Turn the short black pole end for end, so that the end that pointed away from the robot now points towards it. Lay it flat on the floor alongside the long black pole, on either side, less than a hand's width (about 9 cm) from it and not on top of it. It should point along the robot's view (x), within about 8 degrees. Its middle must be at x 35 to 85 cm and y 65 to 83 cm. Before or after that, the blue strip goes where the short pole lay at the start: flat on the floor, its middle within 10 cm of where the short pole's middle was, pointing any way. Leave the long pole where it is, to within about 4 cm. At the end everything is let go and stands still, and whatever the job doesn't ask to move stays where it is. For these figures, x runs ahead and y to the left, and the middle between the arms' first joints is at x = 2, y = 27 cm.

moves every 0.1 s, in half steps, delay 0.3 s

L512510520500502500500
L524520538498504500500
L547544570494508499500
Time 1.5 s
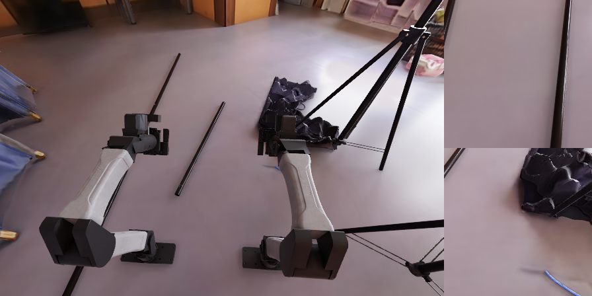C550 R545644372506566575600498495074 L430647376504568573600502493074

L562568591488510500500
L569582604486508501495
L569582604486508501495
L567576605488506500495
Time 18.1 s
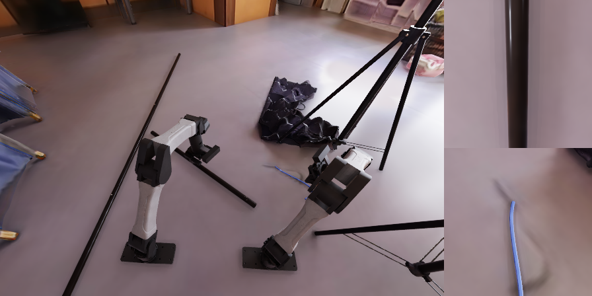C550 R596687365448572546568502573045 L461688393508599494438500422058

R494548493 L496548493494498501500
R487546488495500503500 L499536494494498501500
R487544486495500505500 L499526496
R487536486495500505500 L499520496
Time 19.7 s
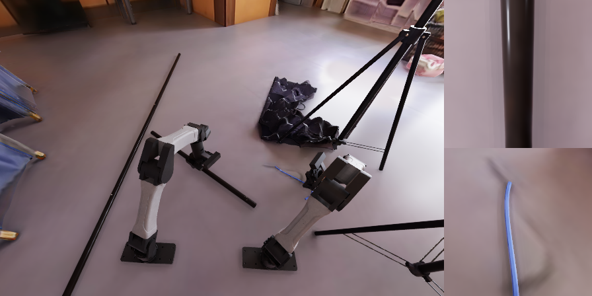C550 R598699366448572546567501574045 L461699393508599492438499422058

R497506495498500500460 L500498500500500500460
R494506491495500503470 L498500502500500500460
R494506491494500501491 L500498502500500500478
R494506493 L500500500500500500480
R494506493 L500498502500500500480
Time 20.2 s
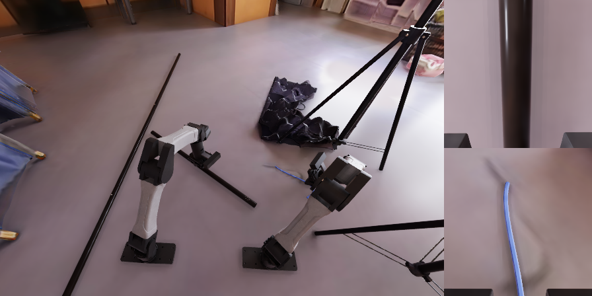C550 R598699366449572547567499574007 L461699393508599492438499422022

R494506493 L498498500500500500480
R494500493 L498472500
R494496491 L498446500
R494480493 L479408506504486499490
R494464493 L463376520511470496490
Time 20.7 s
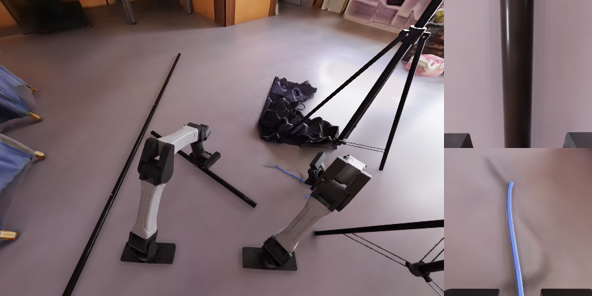C550 R598699366449572547567499574004 L461699393507599492438498422021

R492440502 L445392522515450495490
R496418521505502493496 L427414523518432496490
R479402545512504489496 L419432515516422497490
R457390566515506485496 L420436509516420497490
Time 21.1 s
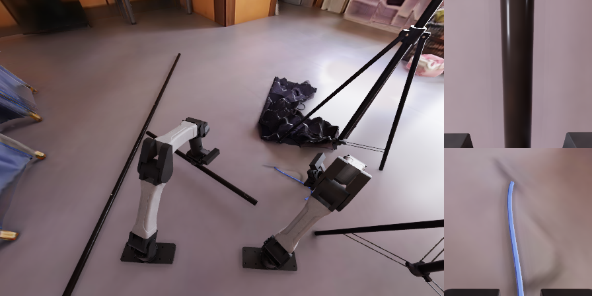C550 R595699362445572542567508574004 L456690391506599487446492416021

R421400582516508487496 L422438506516420499490
R390428580511512494496 L423440502516418499490
R368454572504518501496 L422448498514418499490
R359464568499522506496 L422452496514418499490
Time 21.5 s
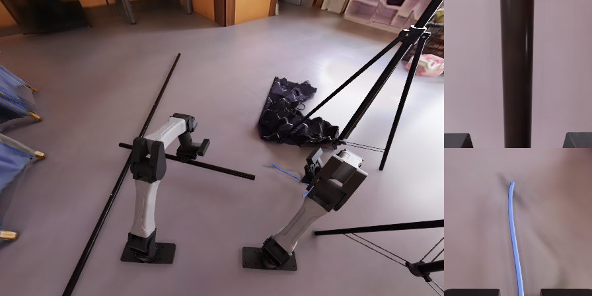C550 R590692367448574543568505573004 L444689392508599490478492403021

R357462567499524506496 L420452496514418499490
R359456568499526506496 L420450496513418501490
R361456568499526506496 L420450496515418501490
R363458569499528506496 L420450498515418503490
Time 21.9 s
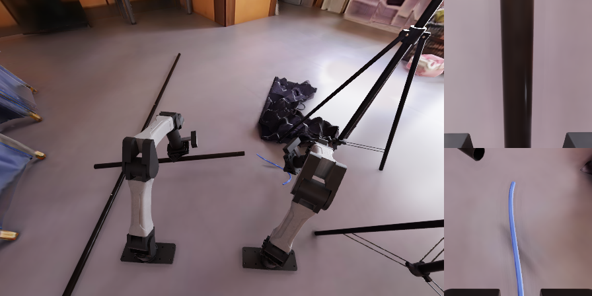C550 R569690380452574547570500571004 L432688392509599495519493402021

R365460569501528504496 L420450500515418503490
R368460571501528504496 L418450501513418505490
R368464574501528504496 L418450507515420505490
R371466586503526504496 L415450512516420507490
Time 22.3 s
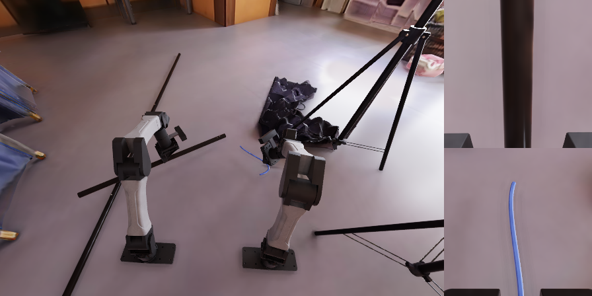C550 R542689393456574550576501565004 L417688390510600498561492421021

R371464596507526503496 L415456512514420507490
R367462599509526504496 L414464510510418508490
R366460600511526504496 L413482504508420507490
R364458600511524504496 L412494500503422505490
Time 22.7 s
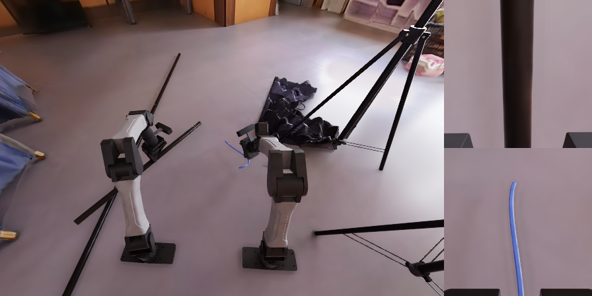C550 R519690402461577551581502559004 L404684390507600505588496453021

R363462596511524504496 L414528498503446504490
R362464594509522504496 L415556503505468505490
R377486585509520506496 L444562504505486505490
R390506578511518506497 L473562489
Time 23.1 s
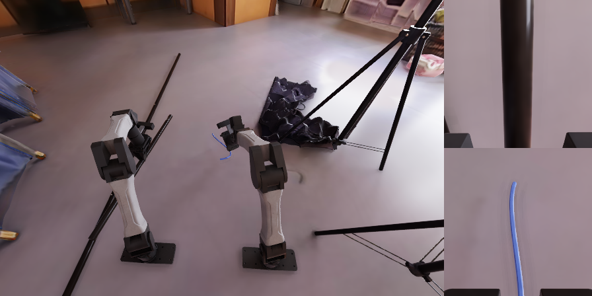C550 R499690414466577554585501552004 L393686389504600507599497485021

R431520551509514506496 L491540486
R463524530507510505496 L497520495
R484504522509506506497 L495502497
R488490519509504506497 L495498497
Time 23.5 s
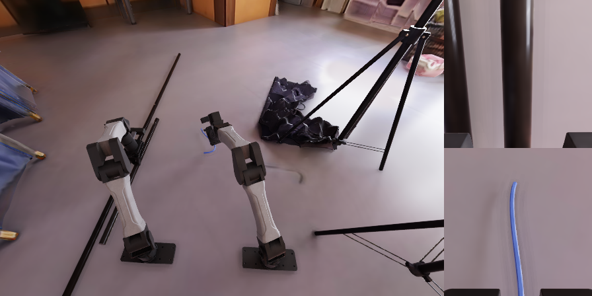C550 R480695425471577557589500546004 L383697390502600509600499496021

R492490510505502505497 L497496496
R493492504 L497496496
R491490506 L497496496
R489488504 L497496496
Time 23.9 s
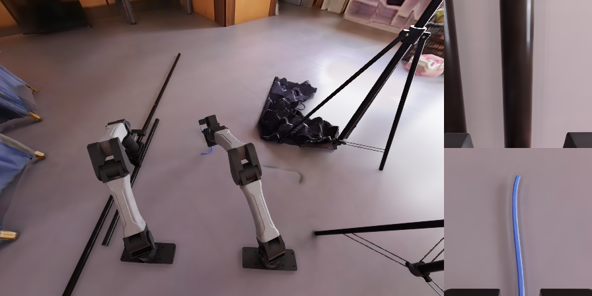C550 R478699427472575560591499542004 L383698390502600509600499496021

R489488504 L497496496
R491488506 L497494496
R491488506 L497494496
R493490506 L497494496
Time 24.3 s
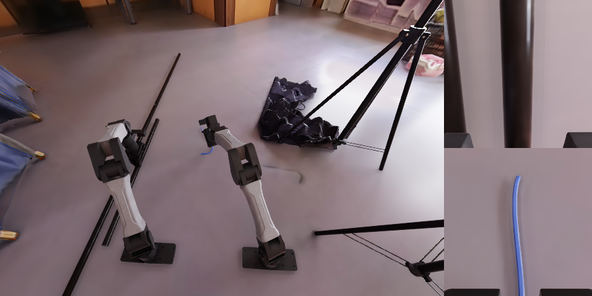C550 R478699427473575560591500542004 L383699390502600509600499496021

R493490506 L497496496
R495490505 L497496496
R495490505 L498496498
R495490505 L498496498
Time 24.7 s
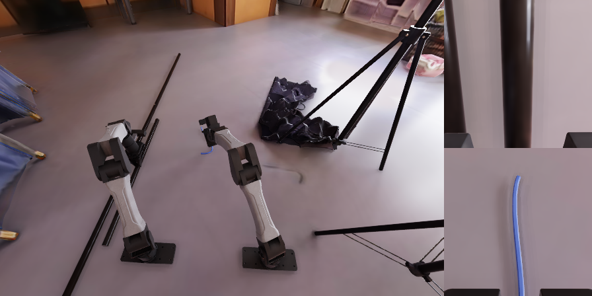C550 R478699428472575561591500542004 L383699390502600509600499496021

R495492505 L498496498
R495490505 L498496498
R496492503 L498496500
R496496503 L498496502
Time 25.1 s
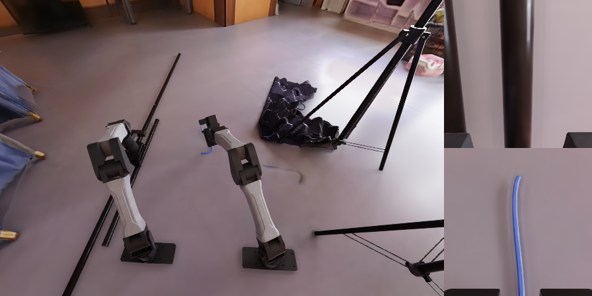C550 R478699428472575561591500542004 L383699390501600509600499496021

L498496502
L498496502
L500496502
L500496502
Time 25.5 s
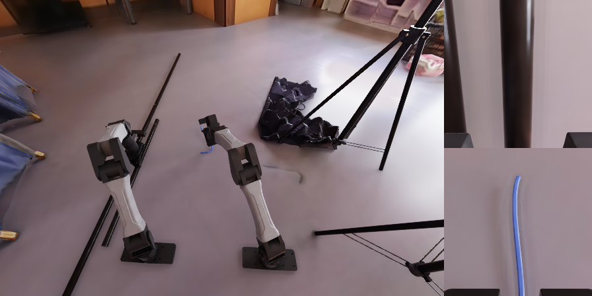C550 R477698428472574561591500542004 L383699389501600509600499496021

L500496502
L503496504
L503496504
L501496504
L500496502
L500496502
R500498500500500500525 L501496504502500498522
R500498500500500498525 L503496504502500498522
R500498500500500498520 L501496504502500500520
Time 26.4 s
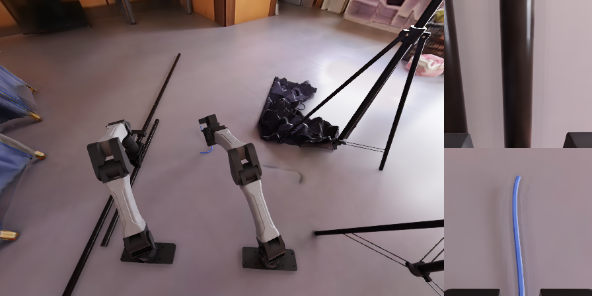C550 R477698428471574561591500542004 L383699389501600508600500496021

L500496508
R503504495 L499496506
R503506495 L499496506
R501504496 L499496506
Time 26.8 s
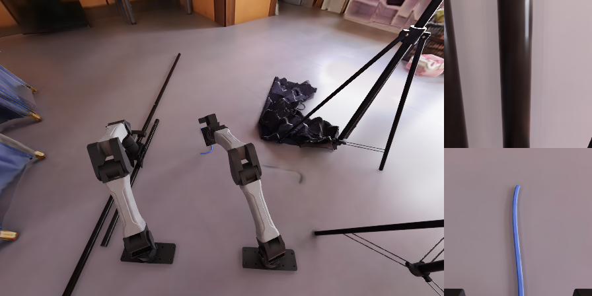C550 R477697429471573562591500542028 L383699389501600507600499496041

R502504498 L497496507
R503482495 L497480505
R503460493 L498464502
R510426478 L500436492
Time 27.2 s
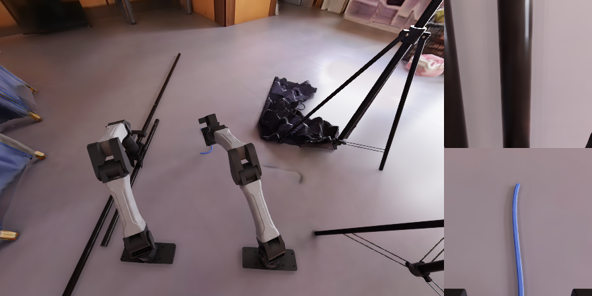C550 R477697429471574561591500542028 L383699389501600507600499496041

R515390466507500503500 L499416486
R522380450509500504500 L498418482
R524374448513500505500 L494430479
R520400457513500505500 L495458475
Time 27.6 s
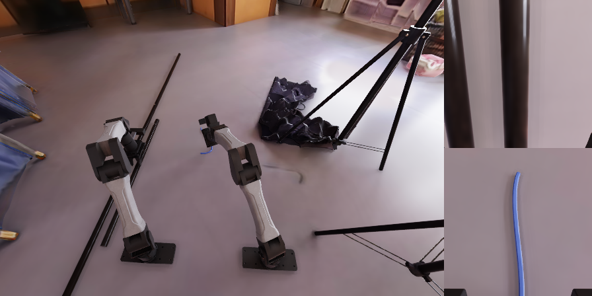C550 R479697424473578556591501542028 L384691387501600506600499496041

R517432466509500504500 L493480475
R514462477 L496496480
R509476484 L500506482493502497500
R508472490 L501510484493502497500
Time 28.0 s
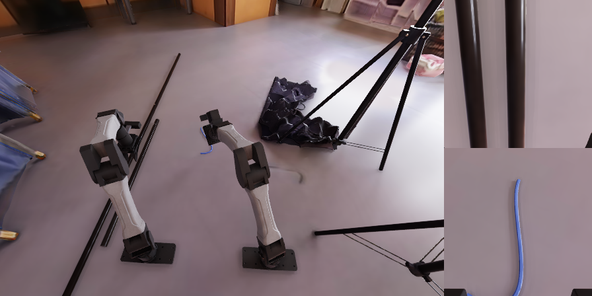C550 R481684418472575560591500542028 L383680386499599511600501496041

R507466492507500503500 L501510485493500497500
R507466494507500503500 L501510485493500497500
R507464494507500503500 L501510485493500497500
R504464497507500503500 L501510487
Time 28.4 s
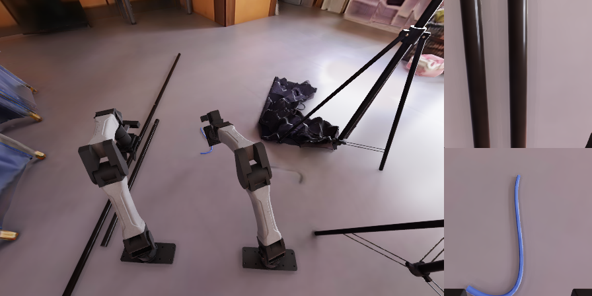C550 R482685417472576559591500542028 L383679386499599511600501496041

R502468500507500503500 L500510490
R502484500 L502510491
L503506495
R501512496 L502506498
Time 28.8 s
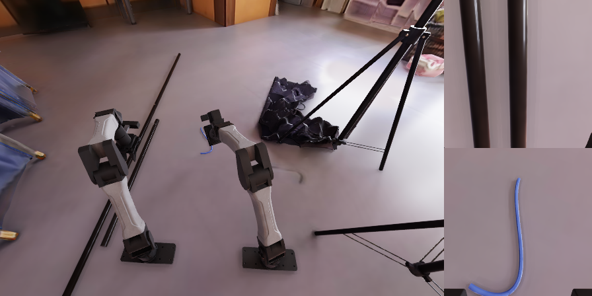C550 R482681416472574560591500542028 L383679385500599510600501496041

R500510498 L502504498
R500506500 L502504500
R500506502
R500506500
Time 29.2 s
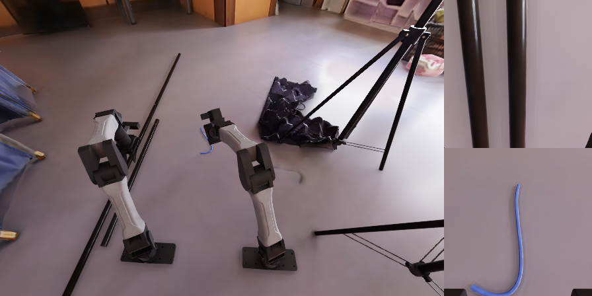C550 R482680416471573562591500542028 L383680384500600509600500495041

R498506500
R500506500
R500506502
R500506500
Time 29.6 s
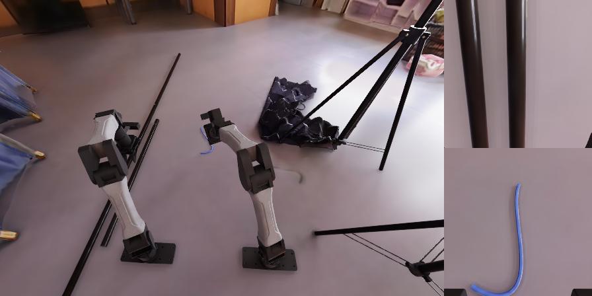C550 R482680416471573561591500542028 L383680384500600509600500495041

R498506500
R500506500
R500504502
R500504500
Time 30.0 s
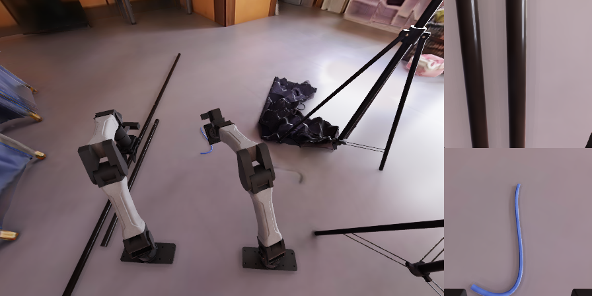C550 R482680416471573561591500542028 L383680384500600509600500495041

R500504500
R500504500
R500504500
R500504500
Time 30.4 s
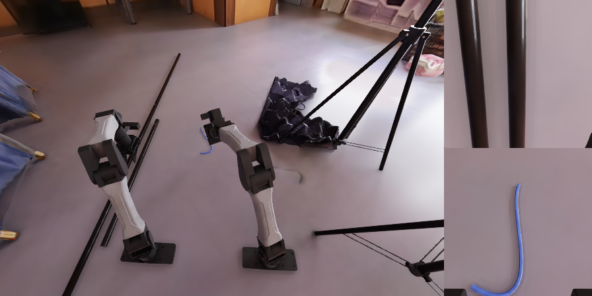C550 R482680416471573561591500542028 L383680384500600509600500495041

R500504500
R500504500
R500504500
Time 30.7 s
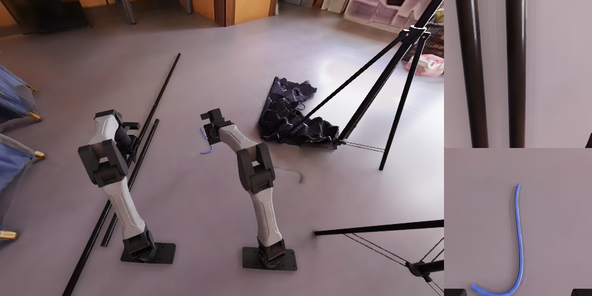C550 R482680416471573561591500542028 L383680384500600509600500495041

R500504500
R500504500
R500504500
done
